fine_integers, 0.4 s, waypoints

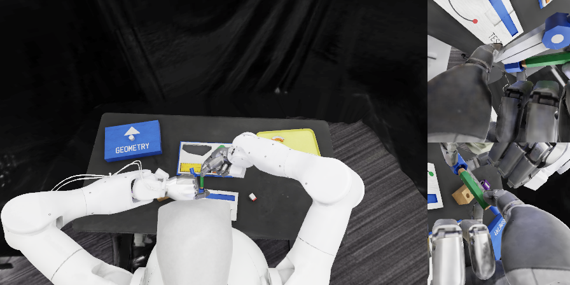R 389 15 216, -60 70 -38, -48 6 87, 10, tips -40 -87 194, -40 -103 194, -22 -77 99, -3 -78 93, 16 -85 82. L 331 29 183, 31 -43 -85, 3 -89 46, 36, tips -50 71 198, -51 117 198, -28 75 100, -8 77 94, 9 86 86. Camera 78 -28 1154, 43 -1 -90, -1 -100 0
38885,1501,21582,12202,-21258,-16092,1040,-4002,-8717,19376,-3987,-10328,19403,-2231,-7713,9866,-268,-7807,9299,1593,-8499,8247,33133,2907,18322,26379,1449,4107,3620,-4973,7065,19812,-5127,11675,19784,-2758,7488,9992,-788,7692,9401,940,8591,8619

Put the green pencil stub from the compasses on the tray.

39442,1521,22021,12200,-21275,-16110,221,-4009,-8705,19383,-3987,-10329,19404,-2234,-7718,9860,-269,-7809,9297,1592,-8500,8246,33131,2898,18322,26371,1448,4095,2994,-5002,7002,19829,-5125,11671,19783,-2758,7488,9991,-778,7676,9419,935,8599,8612
